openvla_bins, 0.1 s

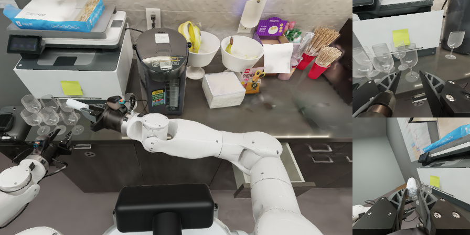R -303 -31 654, -92 -29 26, 37 -48 80, 15. L -447 64 783, 6 -55 83, 98 19 5, 42. Camera 756, 4 -61 -79

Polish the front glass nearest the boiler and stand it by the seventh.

128 128 128 128 128 128 0 126 128 133 126 132 121 123
